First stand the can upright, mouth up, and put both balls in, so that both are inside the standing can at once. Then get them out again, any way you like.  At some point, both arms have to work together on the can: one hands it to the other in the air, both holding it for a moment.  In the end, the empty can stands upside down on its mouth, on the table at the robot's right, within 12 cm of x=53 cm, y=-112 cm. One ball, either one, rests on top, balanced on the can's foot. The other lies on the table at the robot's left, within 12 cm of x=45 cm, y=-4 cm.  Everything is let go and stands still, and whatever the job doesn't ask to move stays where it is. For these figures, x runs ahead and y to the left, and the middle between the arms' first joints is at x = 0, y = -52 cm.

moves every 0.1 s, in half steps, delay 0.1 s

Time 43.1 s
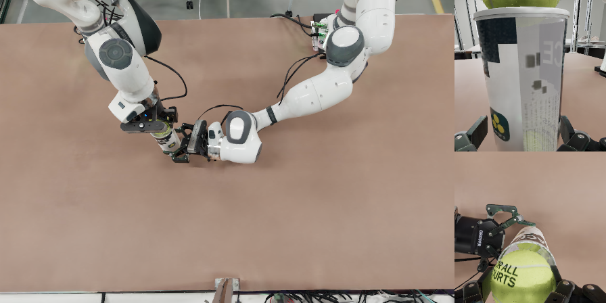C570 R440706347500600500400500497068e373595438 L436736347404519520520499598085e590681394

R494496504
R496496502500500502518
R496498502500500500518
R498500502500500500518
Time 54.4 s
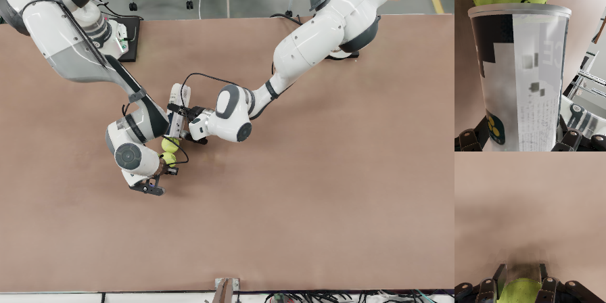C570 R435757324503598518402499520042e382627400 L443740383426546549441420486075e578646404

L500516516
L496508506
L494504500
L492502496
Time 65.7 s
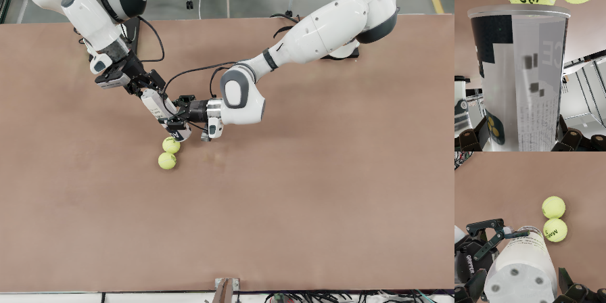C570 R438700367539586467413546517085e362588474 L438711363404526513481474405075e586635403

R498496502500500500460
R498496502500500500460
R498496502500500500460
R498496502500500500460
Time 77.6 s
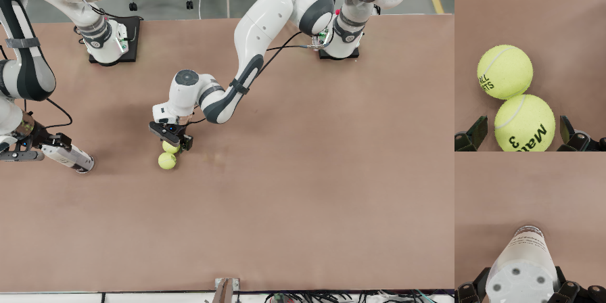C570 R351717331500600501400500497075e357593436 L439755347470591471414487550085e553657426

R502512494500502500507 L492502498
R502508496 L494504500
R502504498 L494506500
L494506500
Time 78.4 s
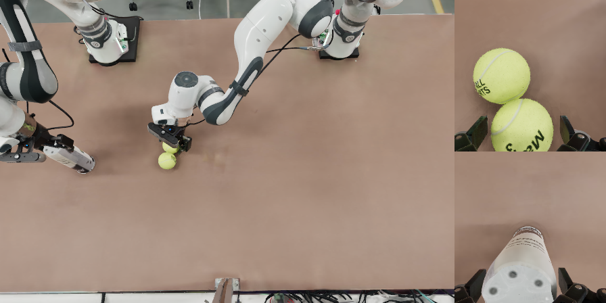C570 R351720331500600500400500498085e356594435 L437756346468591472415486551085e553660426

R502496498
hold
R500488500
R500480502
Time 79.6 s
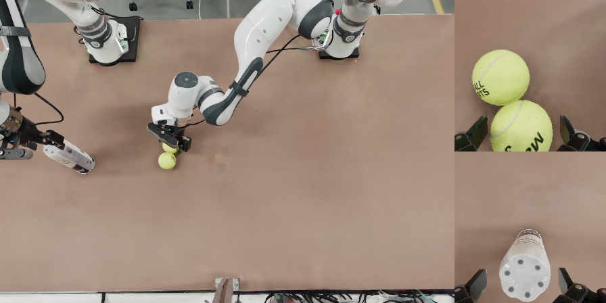C570 R351706328500600499400500498085e357592440 L437756346468590472415486551085e553661425

R500476516
R500474516
R500472516
R500470516
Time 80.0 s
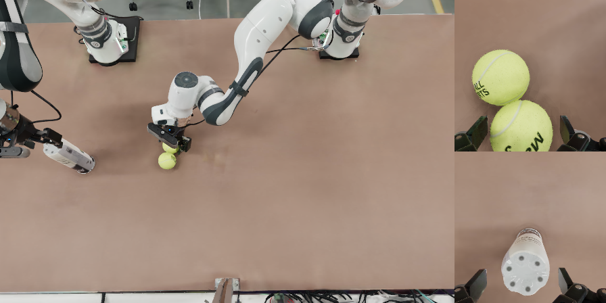C570 R351704328500600499400500498085e357592441 L437756346468590472415486551085e553661425

R500474516
R500476518
R500480518
R500482518
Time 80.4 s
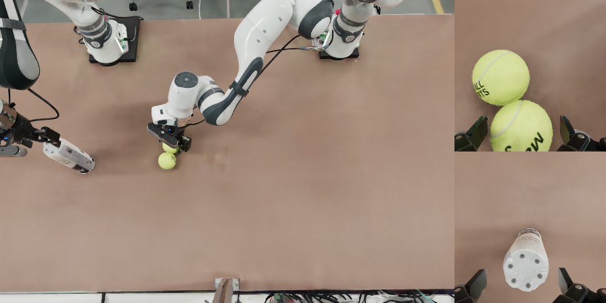C570 R351701328500600499400500498085e357592442 L437756346468590472415486551085e553661425

R500486518
R500488516
R500488516
R500488516
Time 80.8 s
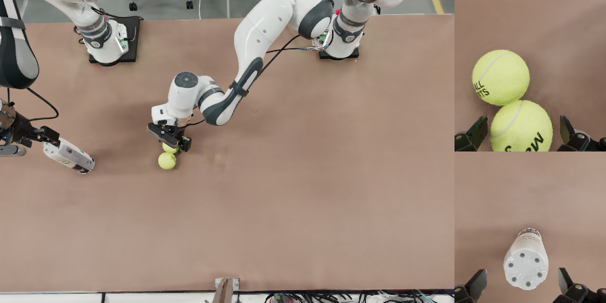C570 R351701329500600499400500498085e357591442 L437756346468590472415486551085e553661425

R500490514
R500492510
R498496506
R498502504
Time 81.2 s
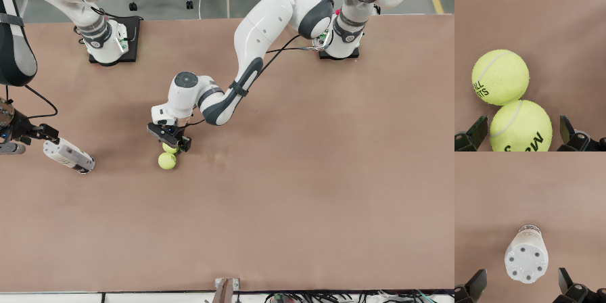C570 R352699330500600500400500498085e357591443 L437756346468590472415486551085e553661425

R498504502
R498506502
R498506502
R498506502
R498506502
R500504500
hold
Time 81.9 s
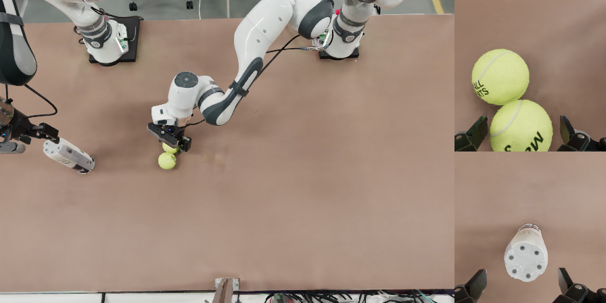C570 R351699331500600501400500498085e357591444 L437756346468590472415486551085e553660425

hold
hold
hold
L500500500500500500460
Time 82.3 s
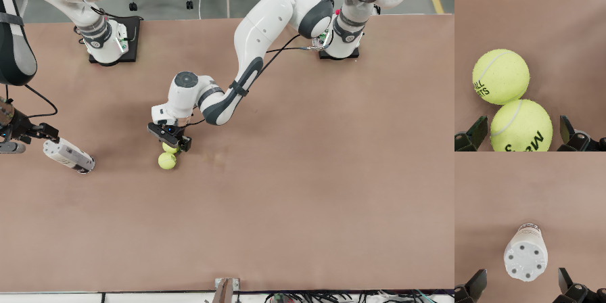C570 R351699331500600501400500498085e357591444 L437755346468591472415486551085e553660426

L500500500500500500460
L500500500500500500460
L500500500500500500460
L500500500500500500460
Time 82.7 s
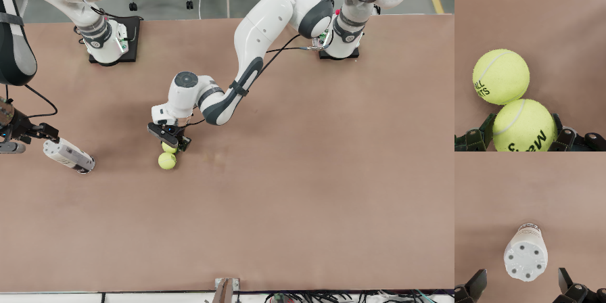C570 R351699331500600501400500498085e357591444 L437755346468591472415486551067e553660426

L500500500500500500460
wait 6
R508502500 L504494500
R516502500 L506486500
R538502500 L516470502
R560502500 L526454502
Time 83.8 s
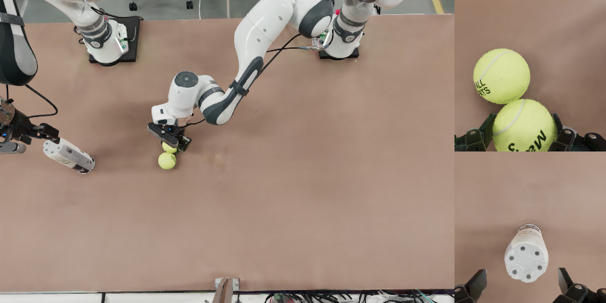C570 R352699331500600500400500497085e357591444 L438755346469591472415486551067e553658426

R582502501 L546448502500500500490
R594502501 L564448502502498498490
R600502501 L586464505504496498490
R598502501 L598478509506496498490
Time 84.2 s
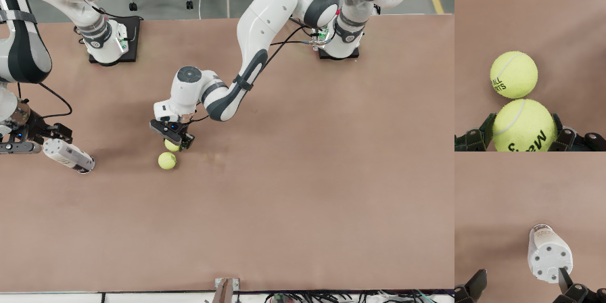C570 R363700331500600500400500497085e359591444 L443749346470591472414487550067e555649426

R596504501 L606490511506496498490
R594506499 L608496513506496498490
R592514497 L606496515506496498490
R590522493 L602492515506496498490
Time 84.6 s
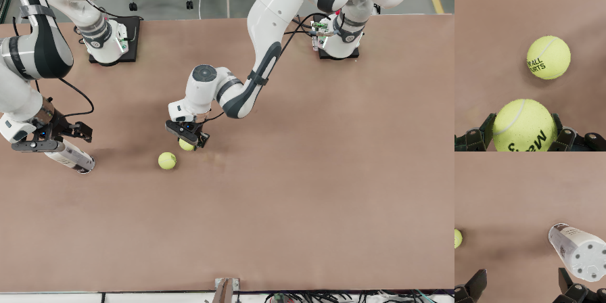C570 R377700331500600500400500497085e361591444 L456748346473593474412488547067e559637426

R586536491 L598490515506496498490
R582546489 L596488513504496498490
R580554487 L594486513504496498490
R578556487 L594488511504498500490
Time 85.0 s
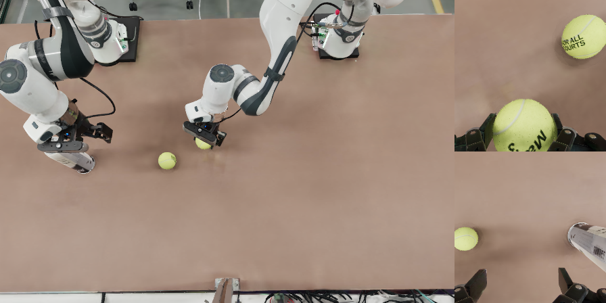C570 R392705332501600500400501497085e364592441 L474748348477595477410489543067e566627427

R576558485 L592488511504498500490e552446496
R574556485 L590488509504498500490
R574556481 L588486509504496500490
R574554479498500506500 L584484509504498500490
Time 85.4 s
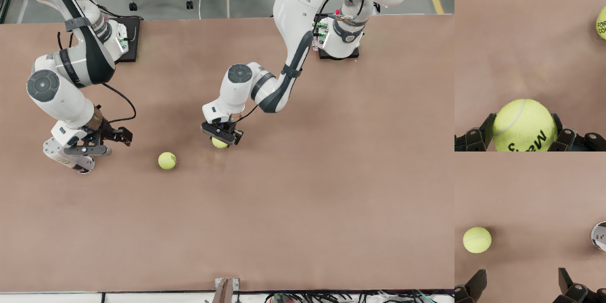C570 R404713333503600501400503498085e366594435 L490749349481596479408490539067e572619427

R574556479498498506500 L582484509504498500490
R576556479498498506500 L580484509504498500490
R576556479500498506500 L580484509
R576558477500500506500 L578484507502498502490
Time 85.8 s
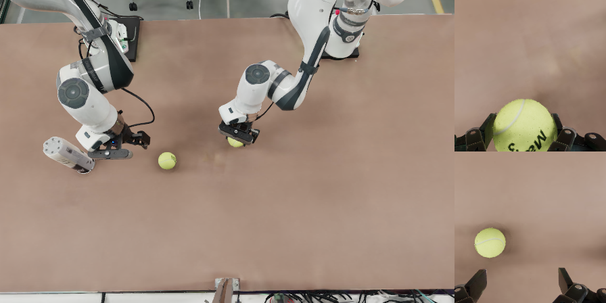C570 R416722334502600501400503497085e370598429 L505749350485597482407492535067e578613427

R576558477498500506500 L578484507502498502490
R578558475498500506500 L578482507504496502490
R572554476498500506500 L576482505504496502490
R564548476 L576482503
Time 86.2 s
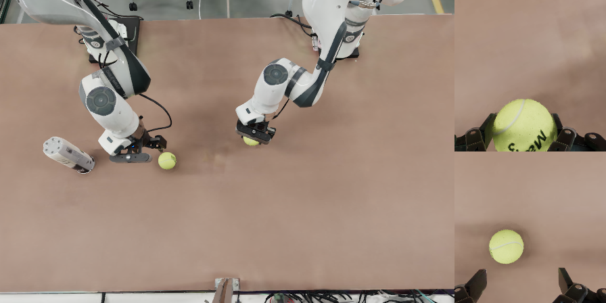C570 R427730334502600501400502498085e374602423 L520749352487598485406493532067e585609428

R546534476 L576482501502498502490
R530524476 L576482501502498502490
R514512476 L574480500502498500490
R506504478496500506500 L574480498502498500490
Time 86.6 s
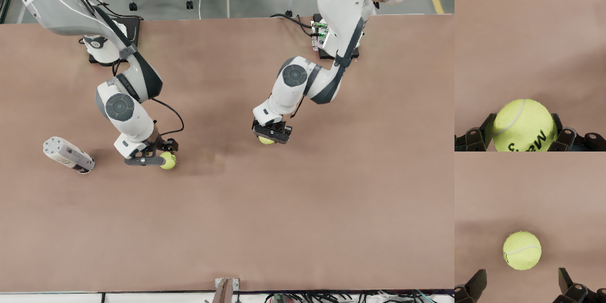C570 R435736334502600502400502498085e378606418 L536749353490599488404494529067e591605429

R502500480496500506500 L574480498502496500490
R500500482496500506500 L576480497502496500490
R500500482496498506500 L578480497502496500490
R500500482496498506500 L580480495504498500490
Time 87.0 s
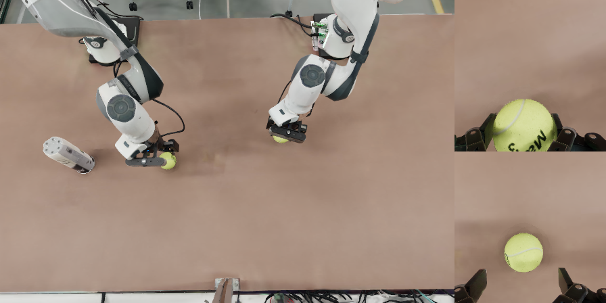C570 R435736333502600501400502498085e378607418 L549749355492599490403495525067e596602430

R502502486 L582480495504498498490
R502502490 L584480493502498498490
R500504496 L582480491502496498490
L582480491502496498490
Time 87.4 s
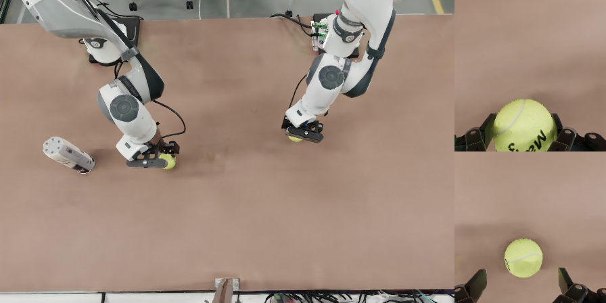C570 R435736331500600499400500497085e379608417 L564750356495600493403496522067e602599431

L582480491502496498490
R498498504 L582478489502498498490
R496496504 L582478489502498498490
R498496504 L582478487502498498490
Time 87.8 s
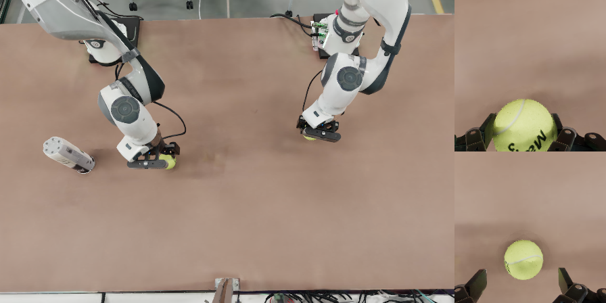C570 R435737330500600499400500497085e379608416 L577750358497600496402498519067e606598433

R498496504 L584480487502498498490
R498496504 L582480485500498498490
R498496504 L556480482
R498496502 L548486480498500500490
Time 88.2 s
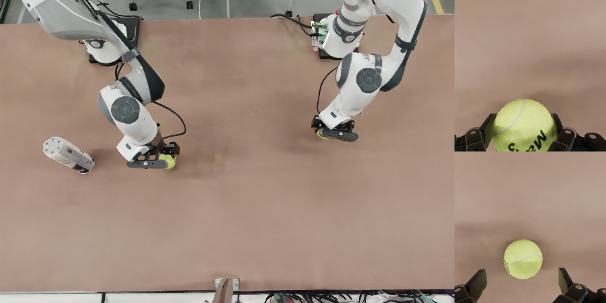C570 R435736330499600500400499497085e379608416 L593749359499600500401499515067e610596434

R500496502 L542490480
R498496502 L540494478498502500490
R498496502 L528492476
R498496502 L522496474
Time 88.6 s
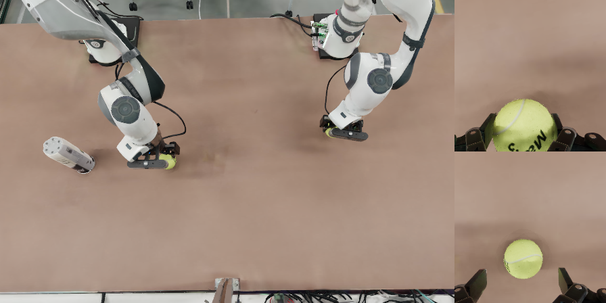C570 R435736331499600500400499497085e379608416 L600750360500600502401500514067e612596434

R498496502 L516500472
R498498502 L514502472
L512504470
L512506466494502500490
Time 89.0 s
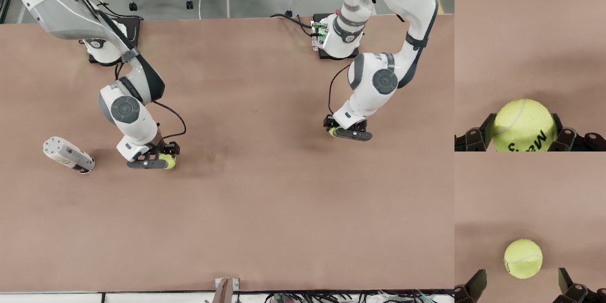C570 R435736331499600500400499497085e379608416 L604751362500600503401499514067e613596434

L508506464494502500490
L508510462494502500490
L508514462492504500490
L506514462492504500490
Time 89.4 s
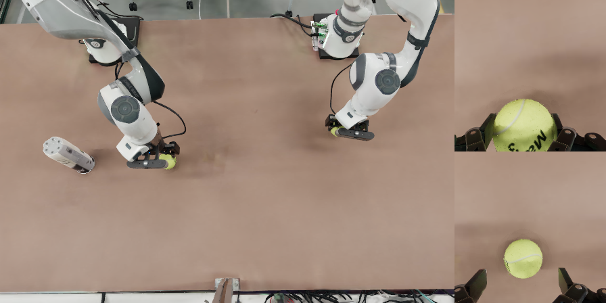C570 R435736330499600500400499497085e379608417 L606752362500600503401499513067e614596433

L504512462492504500490
L500508460494502500490
L498504460494502500490
L496502458494504500490
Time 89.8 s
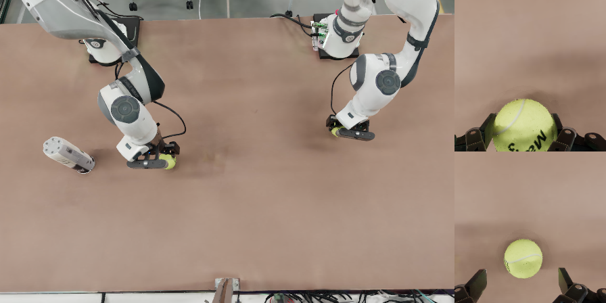C570 R435736331499600500400499497085e379608417 L607753362500600503401499513067e613596432

L496502458494504500490
L496502462494502500490
L496504468
L496506480
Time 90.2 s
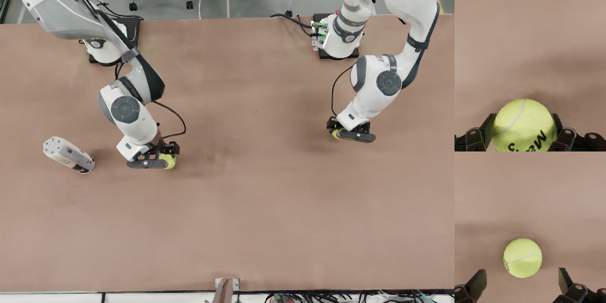C570 R435736331499600500400499497085e379608417 L607753359500600501401500514067e613597432

L496504492
hold
hold
L500496504
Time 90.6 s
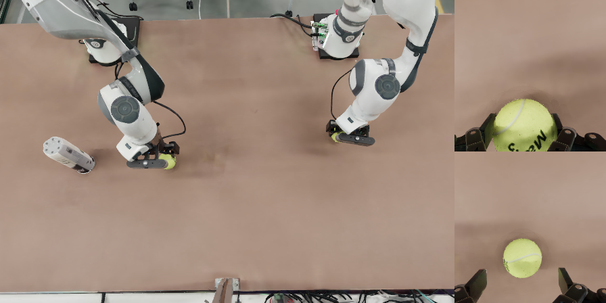C570 R435736331499600500400499497085e379608417 L606754357500600500401500515067e613598429

L500496504
L500496504
L500496504
L500496504
L500496504
L500496504
L500496504
R504506500 L500498504
R506514502 L500500504
R508534504 L500504504
R510554506 L500508504
R512578504 L500510504
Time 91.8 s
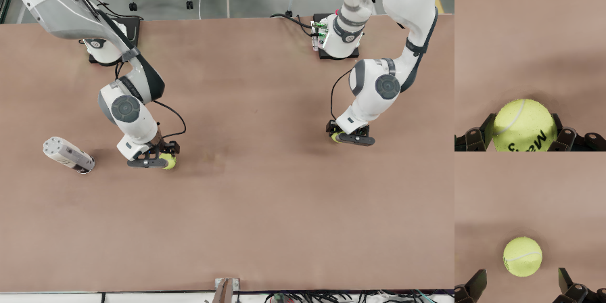C570 R435737332499600500400499497085e379608416 L606754357500600500401500514067e613598429

R512598500 L500512504
R512602494 L500512502
R510598490 L500512502
R508574486 L502510500500502498519
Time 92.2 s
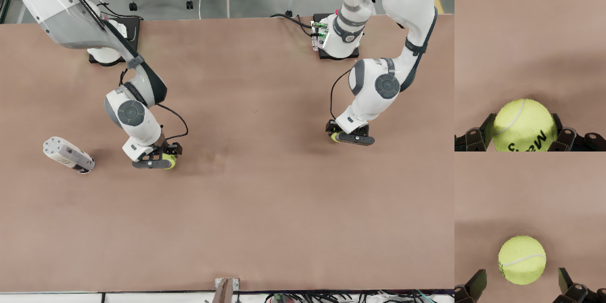C570 R436748334500600501400500497085e380611413 L606754357500600500401500514067e613598429

R506550482 L502510500500502498518
R506528480 L502504500500502498518
R506516478 L502500500502502498512
R506512478 L502480502
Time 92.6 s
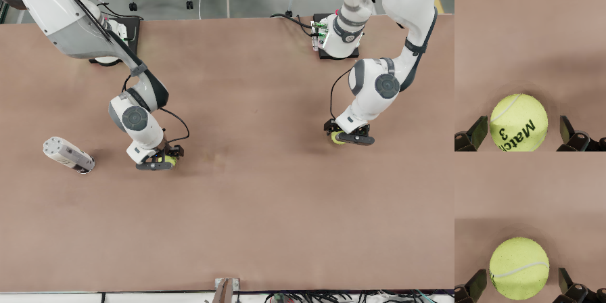C570 R436754335501600501400501497085e381615410 L606754357499600500401500514085e613598429

R506512478 L502458502
R506512478 L502432502
R508512480 L504414502
R508514486 L506418504
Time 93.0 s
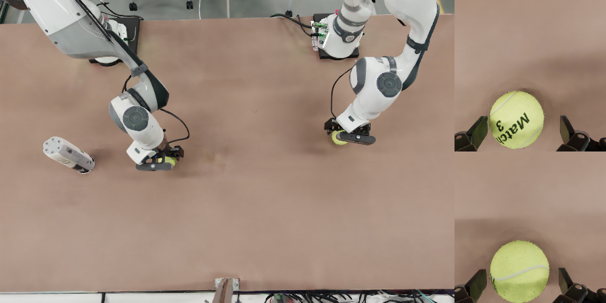C570 R436754334500600500400500497085e382615410 L606751357499600500401499515085e614597432

R504512492 L506426506
R500506496 L506438508
L506452510
R498496500 L506460512502498494500
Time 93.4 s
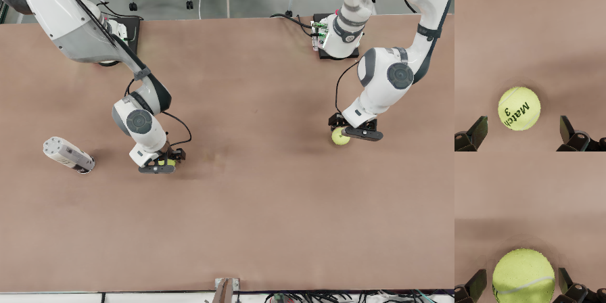C570 R437757332499600500400499497085e383617409 L605740356498600499401498516085e616593440

R498494502 L508466510502498494500
R498494504 L508470510502498494500
R498494506 L508472510502498494500
R496496506 L508472510502498494500
